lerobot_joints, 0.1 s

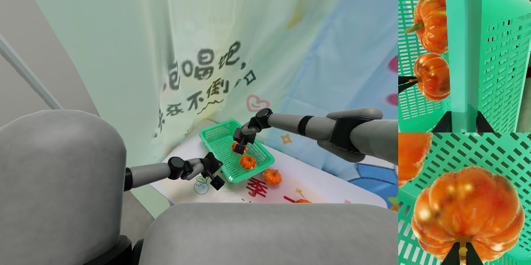R joints -50 26 -65 -59 -56 -28 -50, 558 -177 84, 16 -8 -98, 43 90 0, 4. L joints -23 43 -68 -102 -63 -5 -9, 414 -41 106, 37 -73 -58, -26 52 -82, 15. Torso joints 684. Base. Camera 66 61 686, 69 0 -72, 0 -100 1
{"right_j1.pos": -49.6, "right_j2.pos": 26.0, "right_j3.pos": -65.0, "right_j4.pos": -58.7, "right_j5.pos": -56.0, "right_j6.pos": -27.6, "right_j7.pos": -49.7, "right_grip.pos": 4, "left_j1.pos": -23.2, "left_j2.pos": 42.9, "left_j3.pos": -67.6, "left_j4.pos": -102.0, "left_j5.pos": -62.7, "left_j6.pos": -5.1, "left_j7.pos": -8.7, "left_grip.pos": 16, "t1.pos": 684.0, "forward.pos": 0.0, "left.pos": 0.0, "turn_left.pos": 0.0}

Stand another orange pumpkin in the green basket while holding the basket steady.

{"right_j1.pos": -48.5, "right_j2.pos": 24.3, "right_j3.pos": -64.1, "right_j4.pos": -56.3, "right_j5.pos": -57.9, "right_j6.pos": -28.1, "right_j7.pos": -48.5, "right_grip.pos": 0, "left_j1.pos": -23.2, "left_j2.pos": 42.9, "left_j3.pos": -67.6, "left_j4.pos": -102.0, "left_j5.pos": -62.7, "left_j6.pos": -5.1, "left_j7.pos": -8.7, "left_grip.pos": 4, "t1.pos": 684.0, "forward.pos": 0.0, "left.pos": 0.0, "turn_left.pos": 0.0}
